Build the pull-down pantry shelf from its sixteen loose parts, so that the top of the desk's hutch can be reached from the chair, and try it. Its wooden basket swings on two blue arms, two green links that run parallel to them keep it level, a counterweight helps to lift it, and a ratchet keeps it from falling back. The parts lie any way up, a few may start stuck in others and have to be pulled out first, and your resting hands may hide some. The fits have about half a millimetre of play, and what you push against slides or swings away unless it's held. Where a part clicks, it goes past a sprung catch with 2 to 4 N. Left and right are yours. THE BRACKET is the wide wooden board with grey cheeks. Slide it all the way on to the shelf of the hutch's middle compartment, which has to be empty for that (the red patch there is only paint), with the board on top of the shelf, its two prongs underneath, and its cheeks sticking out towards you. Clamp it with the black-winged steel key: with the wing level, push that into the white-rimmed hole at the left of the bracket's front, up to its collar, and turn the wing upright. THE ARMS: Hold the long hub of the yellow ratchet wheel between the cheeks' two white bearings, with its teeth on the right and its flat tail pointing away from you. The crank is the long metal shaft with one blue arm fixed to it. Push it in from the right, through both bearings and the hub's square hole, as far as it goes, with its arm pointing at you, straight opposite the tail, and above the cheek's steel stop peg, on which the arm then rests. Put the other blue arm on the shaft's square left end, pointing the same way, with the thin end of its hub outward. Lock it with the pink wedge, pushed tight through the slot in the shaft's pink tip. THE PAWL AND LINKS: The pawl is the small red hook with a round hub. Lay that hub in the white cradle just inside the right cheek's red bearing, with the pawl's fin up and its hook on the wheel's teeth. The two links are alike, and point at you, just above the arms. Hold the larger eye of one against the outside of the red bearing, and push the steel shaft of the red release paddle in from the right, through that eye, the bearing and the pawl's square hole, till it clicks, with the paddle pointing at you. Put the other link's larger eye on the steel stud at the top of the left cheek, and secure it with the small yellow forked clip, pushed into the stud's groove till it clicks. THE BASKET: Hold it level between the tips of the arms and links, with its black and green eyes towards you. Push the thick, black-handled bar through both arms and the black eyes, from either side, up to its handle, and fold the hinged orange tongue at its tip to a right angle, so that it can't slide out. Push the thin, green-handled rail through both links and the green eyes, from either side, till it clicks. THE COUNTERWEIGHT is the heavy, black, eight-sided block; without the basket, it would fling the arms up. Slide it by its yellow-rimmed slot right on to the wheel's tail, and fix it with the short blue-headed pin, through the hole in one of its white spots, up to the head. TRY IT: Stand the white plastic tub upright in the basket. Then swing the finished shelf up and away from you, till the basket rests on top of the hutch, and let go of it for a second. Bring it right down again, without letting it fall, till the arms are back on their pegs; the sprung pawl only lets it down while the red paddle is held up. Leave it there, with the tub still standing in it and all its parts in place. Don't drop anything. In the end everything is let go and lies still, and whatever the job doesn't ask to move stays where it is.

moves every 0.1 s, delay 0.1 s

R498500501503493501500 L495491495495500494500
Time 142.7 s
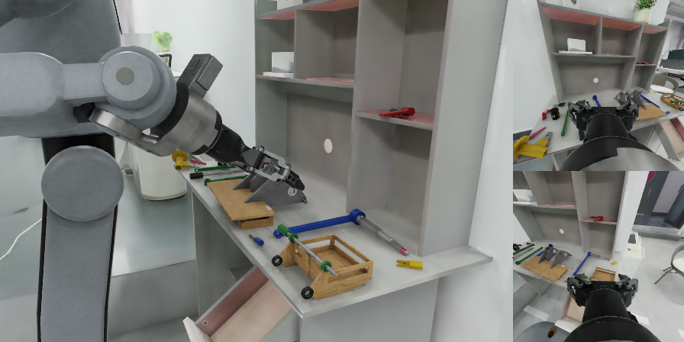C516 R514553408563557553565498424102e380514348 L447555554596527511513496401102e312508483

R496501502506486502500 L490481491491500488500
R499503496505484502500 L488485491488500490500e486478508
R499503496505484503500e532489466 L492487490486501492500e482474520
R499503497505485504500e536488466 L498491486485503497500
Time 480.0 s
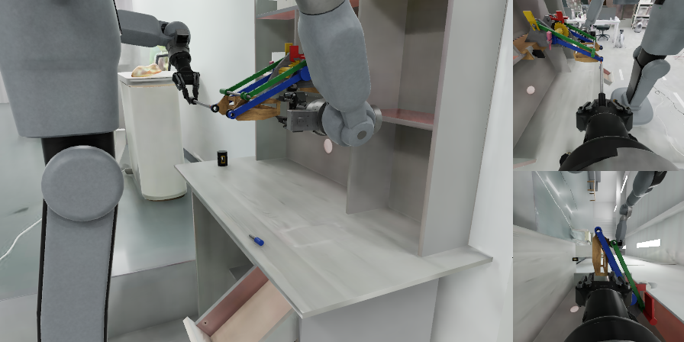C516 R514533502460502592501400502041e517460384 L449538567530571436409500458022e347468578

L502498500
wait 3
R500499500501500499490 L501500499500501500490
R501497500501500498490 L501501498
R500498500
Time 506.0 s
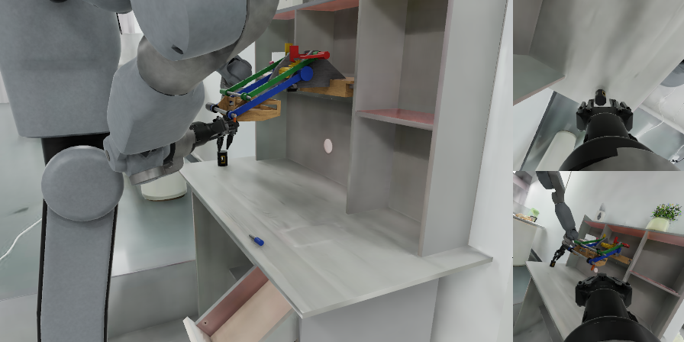C516 R491538472553502585579462452000e490488340 L466589618480597513444500417048e423454579

L499502502
L499502500
L499502499
L499502499
L499501498
L499501499
L499501499
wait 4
L497509501500496501500
L496515502500493501500
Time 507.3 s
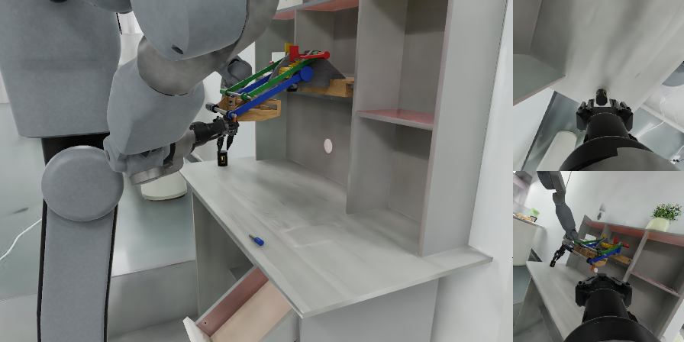C516 R491538472553502585579462452000e490488340 L466590619480597514445500417048e425455578

L497512503500495501500
L499508503
L500508502e511502494
L498509501e513501493
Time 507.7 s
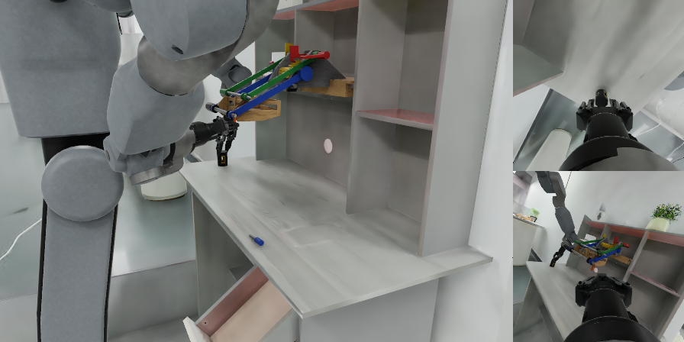C516 R491538472553502585579462452000e490488340 L464595619478597512450499414048e427459577

L498504504
L499504504
L499506501
L498507501
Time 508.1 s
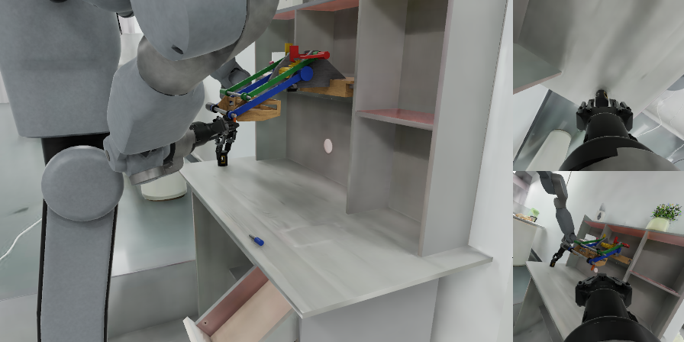C516 R491538472553502585579462452000e490488340 L464598620478597512449500414048e430460576

L500507501e510503494
L500505501e511500493
L499501503501500501460
L500499502501499500460
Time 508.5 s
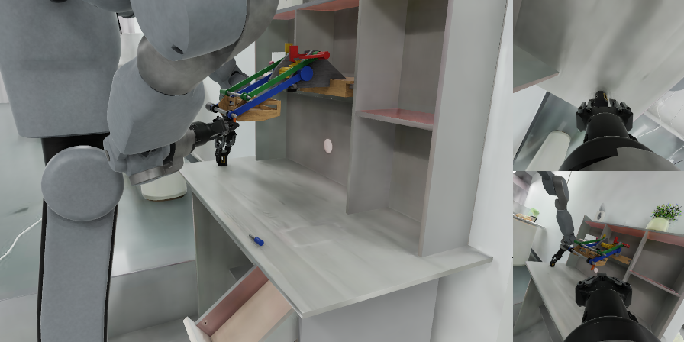C516 R491538472553502585579462452000e490488340 L463600621478597512450499414038e432460574

L501499500500500500463
L500500500500500500463
L500500500500500500463
hold
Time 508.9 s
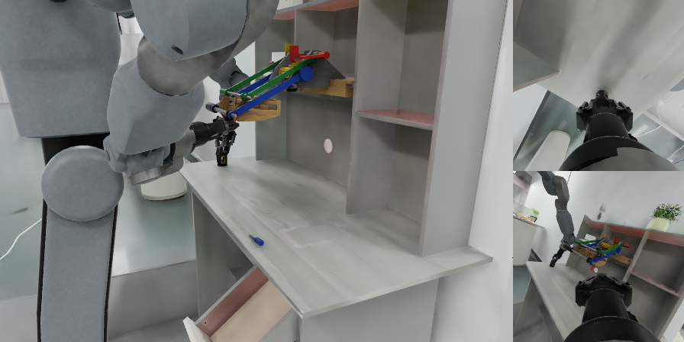C516 R491538472553502585579462452000e490488340 L463600620478597512450500413038e432459574

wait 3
L501487500
L501474500
L502467501
L501468498500500499490
L496474488497499495490
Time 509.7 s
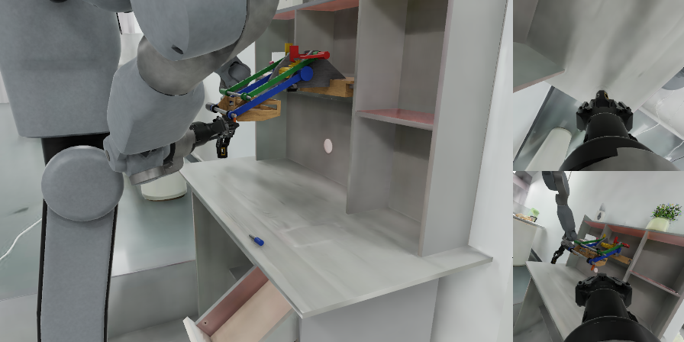C516 R491538472553502585579462452000e490488340 L463591620478597512450500413038e429452575

L494478480495499490490e470464507
L492486471493498487490e460467509
L493490463492499486490
L495495473495499491490
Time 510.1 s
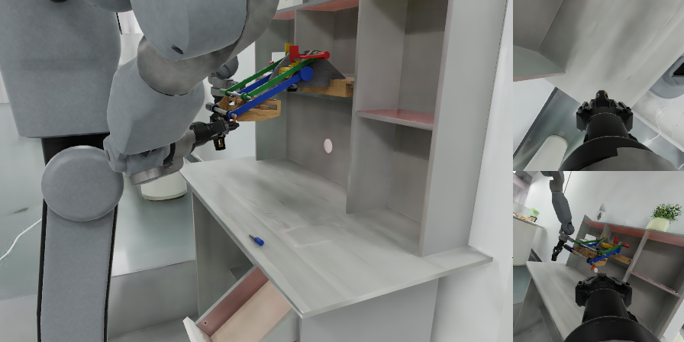C516 R491538472553502585579462452000e490488340 L462583613494600506452502412038e416440578

L498495472495499490490
L501492468494499485490
L497496474494499490490e468494504
L497497470494500491490e471497502
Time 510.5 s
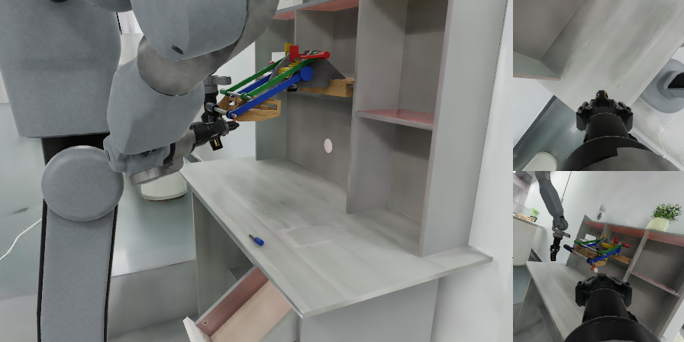C516 R491538472553502585579462452000e490488340 L459582600511599496455502411038e395437582

L502492469495500486490
L499495471494499489490
L498497468494499490490
L502494468494499486490
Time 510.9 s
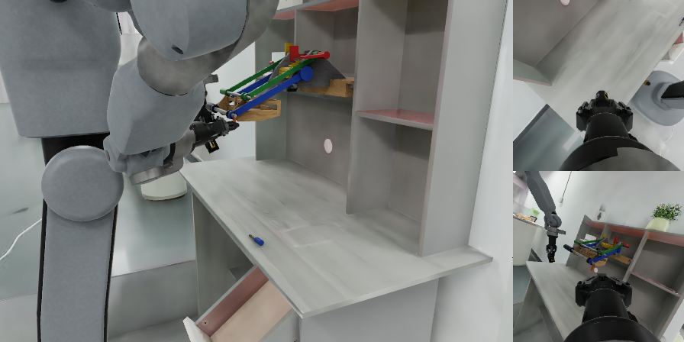C516 R491538472553502585579462452000e490488340 L459580591525596491456503410038e382439583

L500496469494499489490
L501497468494499489490
L505494466495499486490
L501497468495500489490
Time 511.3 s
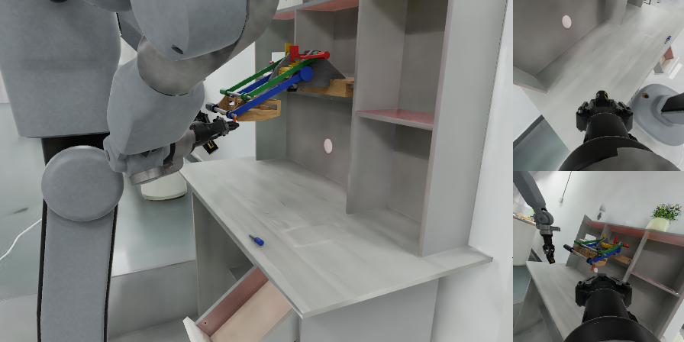C516 R491538472553502585579462452000e490488340 L459579579542589485459504409038e368443583

L502498467494500489490
L506497467494498486490
L503498470494499490490
L505499469494499490490
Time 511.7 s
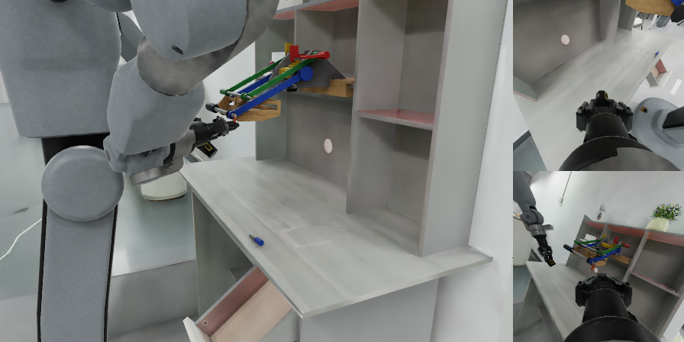C516 R491538472553502585579462452000e490488340 L459580564557579478461502408038e363445582

L512499469494498485490
L508501470494499489490
L510502472494499490490
L518500471494499486490
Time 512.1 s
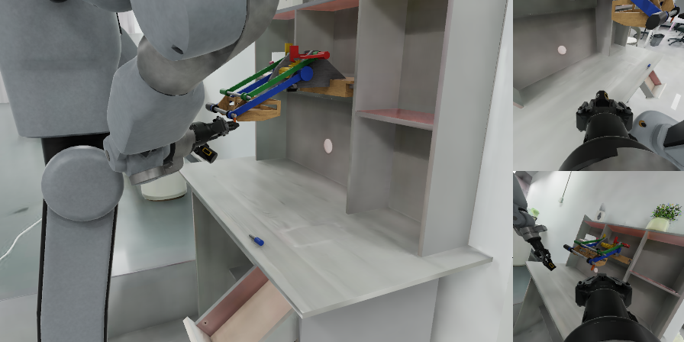C516 R491538472553502585579462452000e490488340 L463580554569568475464502407038e360452582

L513502474495499489490
L517503479495498489490
L524503477494498486490
L521503478494498488490
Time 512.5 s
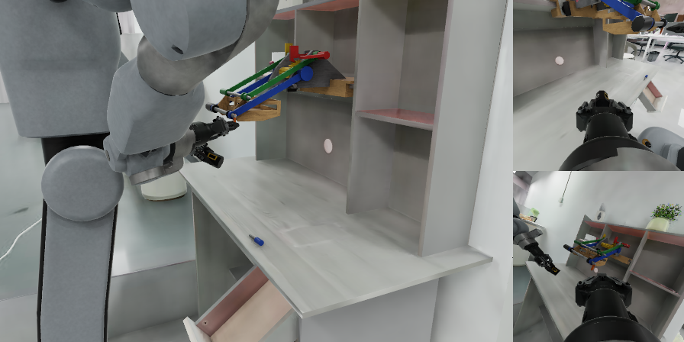C516 R491538472553502585579462452000e490488340 L470582543580553471465501406038e353469580

L523502483495498489490
L529503482496499487490
L527504482495499488490
L521507488496498491490
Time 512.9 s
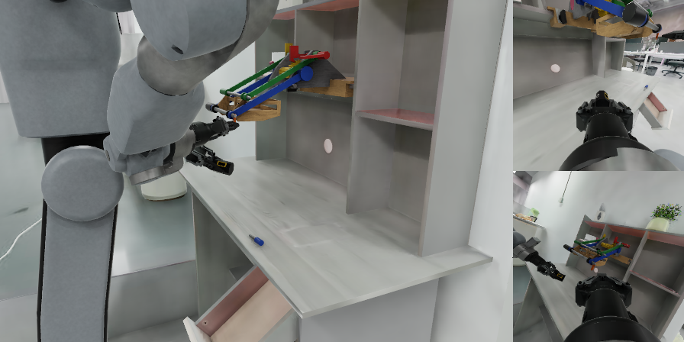C516 R491538472553502585579462452000e490488340 L480586532588535469467499406038e348494572

L518508493498498493490
L514508494498499495490
L512504496498500496490
L508504499499500497490
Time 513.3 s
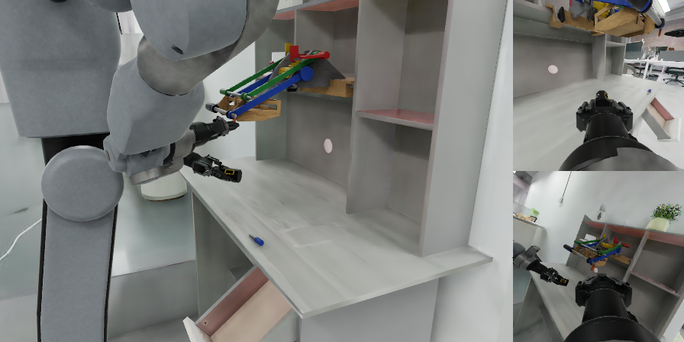C516 R491538472553502585579462452000e490488340 L486590529591528469469498405038e348506566

L505504500
L503504500
L503502500
L504502500
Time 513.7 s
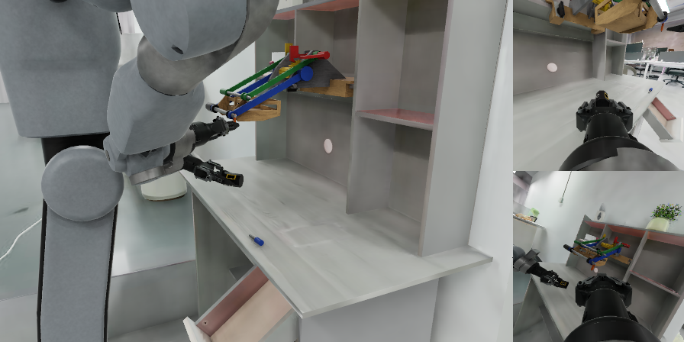C516 R491538472553502585579462452000e490488340 L486593529591528470469498405038e349510564

L504503499
L504501499
L503498500
L503495500
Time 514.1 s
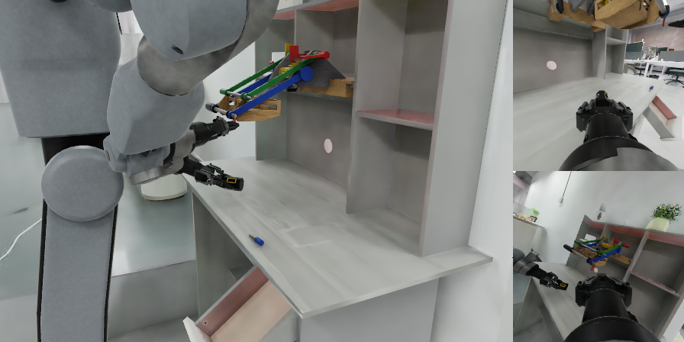C516 R491538472553502585579462452000e490488340 L486596529591528470469498405038e349512563

L503494500
L503494499
L503494499
L503494499
L503494499
L503494499
L503495500
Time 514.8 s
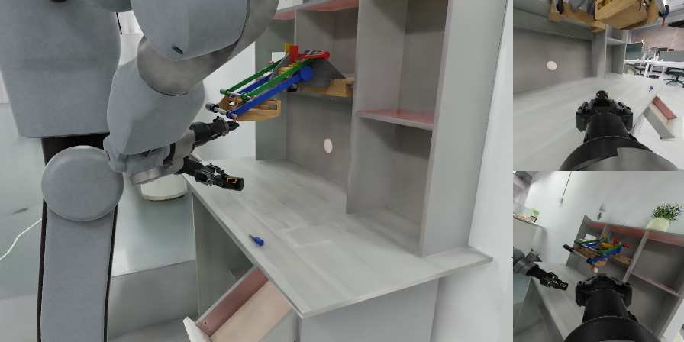C516 R491538472553502585579462452000e490488340 L486596529591527470469499405038e349512563

L503497501
L502498500
hold
hold
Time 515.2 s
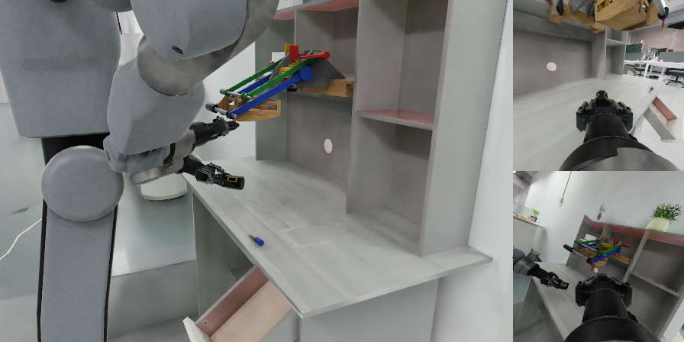C516 R491538472553502585579462452000e490488340 L487595529591527469469499405038e349512563

L501502500
L501505500
L500506501
L499507501
L500507500
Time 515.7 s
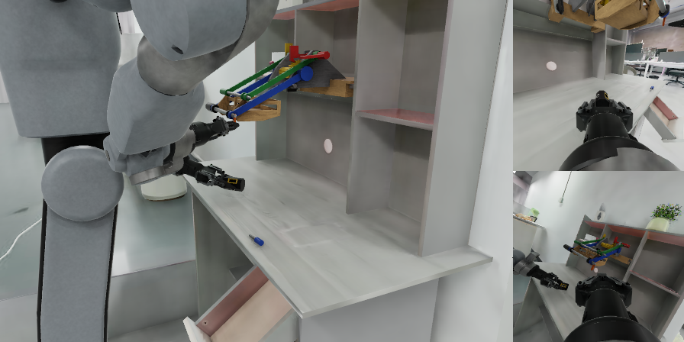C516 R491538472553502585579462452000e490488340 L487597529592526469469499405038e350514562

L500506500
L500506500
L500507501500500499490e499509492
L500507500e498509491
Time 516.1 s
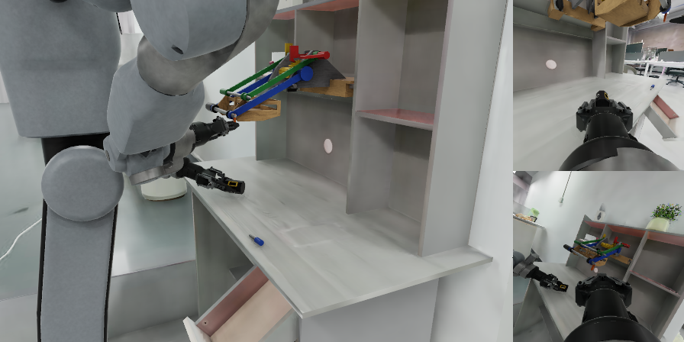C516 R491538472553502585579462452000e490488340 L487599529592526469468499405038e350515561

L499508502
L499508502
L499506501
L500503500
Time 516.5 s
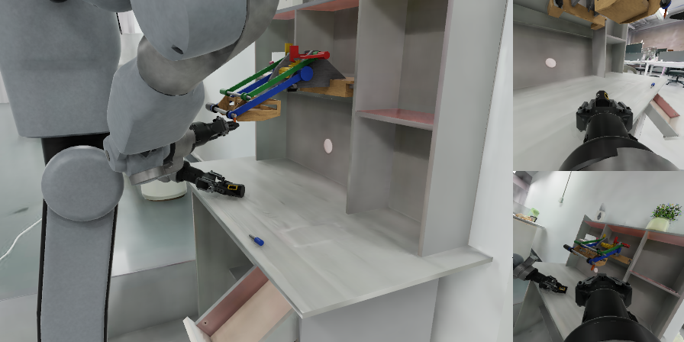C516 R491538472553502585579462452000e490488340 L487601529592525469469499405038e350518559

L500502500
L499502500
L499502500
L499502500
L499502500
L499502500
L499502500
L499502500
L499502500
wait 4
L499501500500500500514
L499501500500500500510
L499501500500500501508
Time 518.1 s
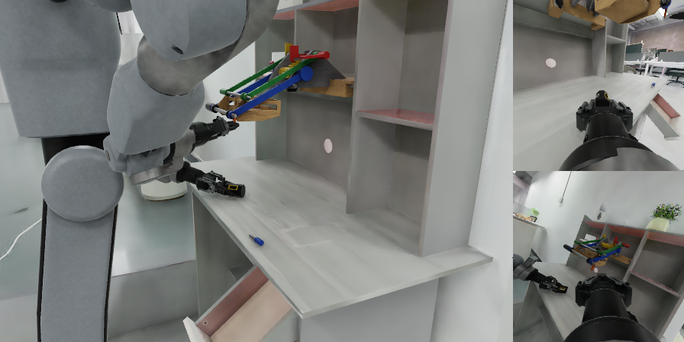C516 R491538472553502585579462452000e490488340 L487602529592525469469499405042e350518559

hold
hold
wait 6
L488497504
L477494508
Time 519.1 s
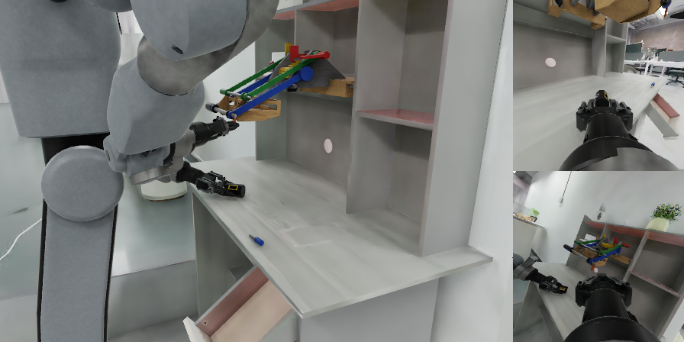C516 R491538472553502585579462452000e490488340 L486601529592525469469499405047e349516560

L474493510499501500500
L477490508
L487490505497506501519e494489505
L496489501495511503519e502495505
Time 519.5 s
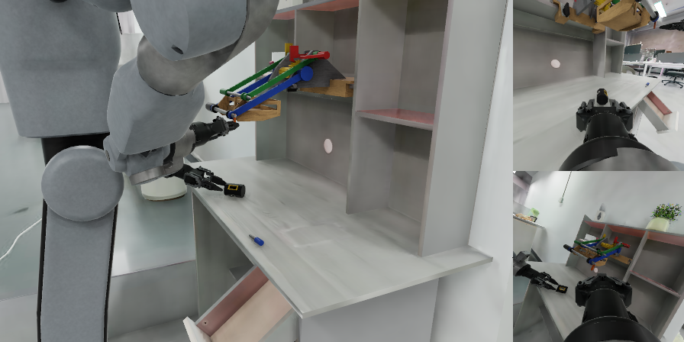C516 R491538472553502585579462452000e490488340 L477598532591526466466497406050e346510563

L505488507496514502513
L507490506497517501500
L508493507500518500500
L506496506501518500500
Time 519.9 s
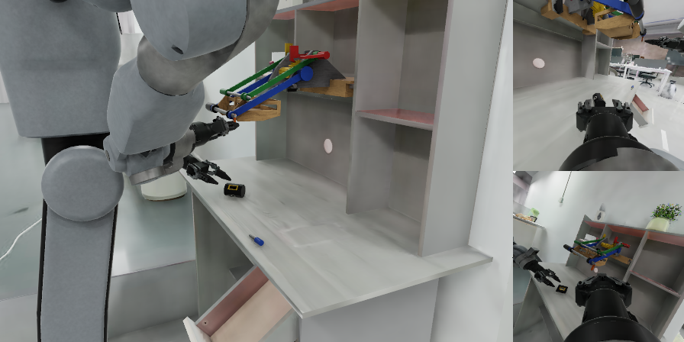C516 R491538472553502585579462452000e490488340 L477593532579525445445490417065e351510565

L506496505502517500500
L506497505503517500500e529515500
L505497504505518499500e530514500
L506496506506517499500
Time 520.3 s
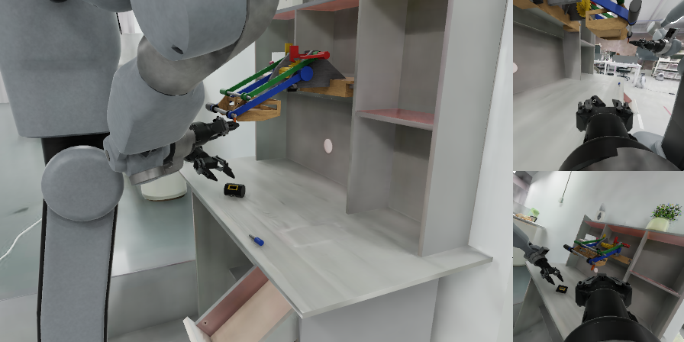C516 R491538472553502585579462452000e490488340 L478591532561527425424492435065e363515567

L506497506507517499500
L505497504507517499500
L505497503508516499500
L505498504509516499500
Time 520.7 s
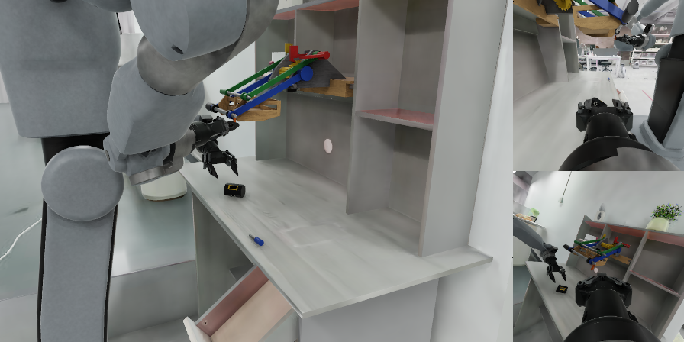C516 R491538472553502585579462452000e490488340 L479590533540535415410499457065e376517569

L505498503510516499500e533490509
L506498503510515500500e532486511
L504499504511516500500
L505499503512515500500
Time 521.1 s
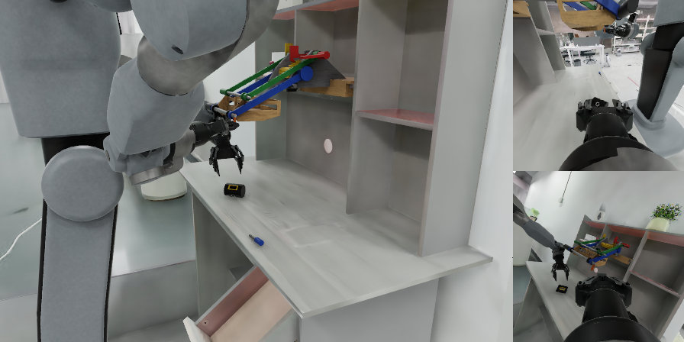C516 R491538472553502585579462452000e490488340 L480589534520547414402504479065e389513572

L506498502512514500500
L506497502513515499500e526479509
L506499502514515499500
L506499502514514500500
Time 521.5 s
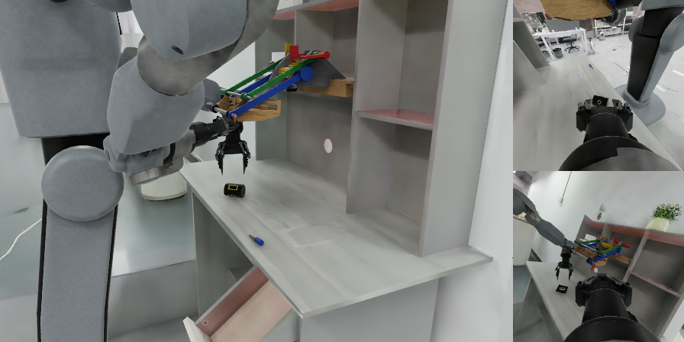C516 R491538472553502585579462452000e490488340 L482589536503563422400506501065e400508574

L506499501514513500500
L507498502515513500500
L506499501514512499500e519480505
L506500501514511499500e518480504
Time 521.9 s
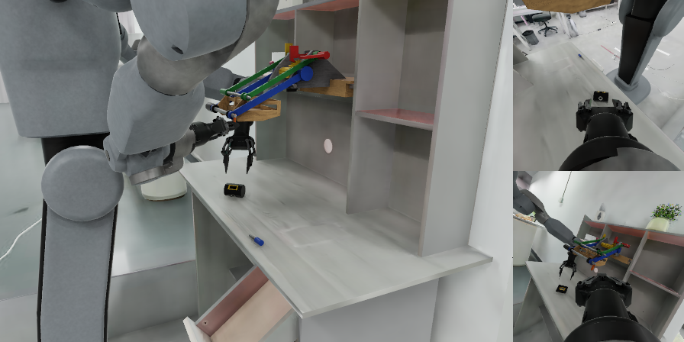C516 R491538472553502585579462452000e490488340 L485589538490578438402503520065e408502576

L502505499510507500500
L502505495504504499500
L499507497503502500500
L499507497e507487503
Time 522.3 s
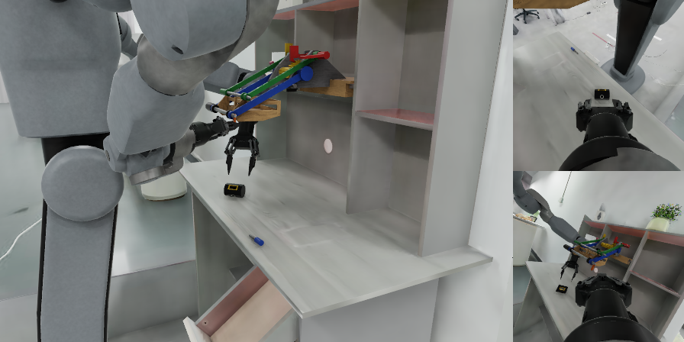C516 R491538472553502585579462452000e490488340 L486591538485585449404501529065e412498576

L500507495502502500500e509484504
L499507500504503500500
L500503499
hold
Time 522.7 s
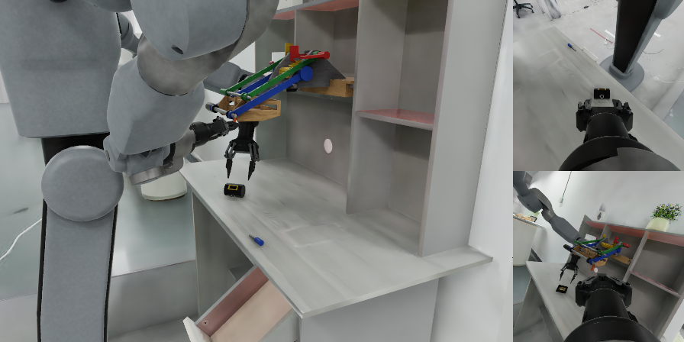C516 R491538472553502585579462452000e490488340 L486594537484586452405500531065e414494577

Le503493502
Le503493502
hold
hold
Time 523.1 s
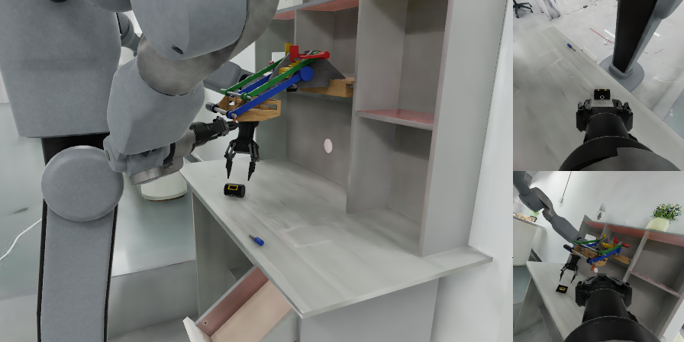C516 R491538472553502585579462452000e490488340 L486594537484587453405499531065e415493577

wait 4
L498508497
L496514494
L494513494499500501500
L496510495
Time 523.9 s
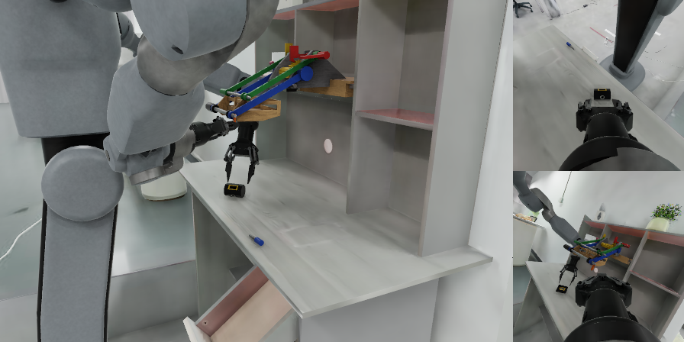C516 R491538472553502585579462452000e490488340 L485597535484587452405500531065e415494577

L499509496e505494500
L498510496e506492501
L498506499
L499505498
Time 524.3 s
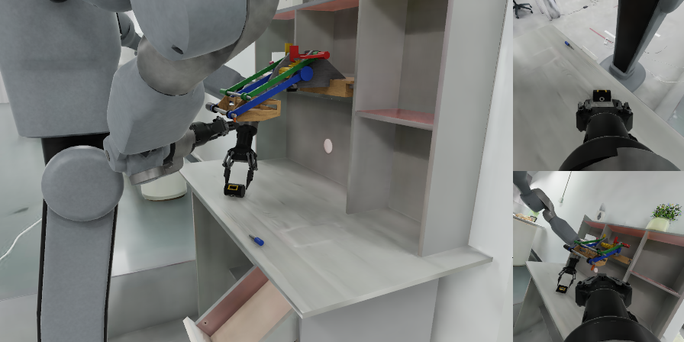C516 R491538472553502585579462452000e490488340 L484601534484586452405500531065e417493577

L499505497
L498507496
L497508496e504496500
L498505497500500500460e504495500
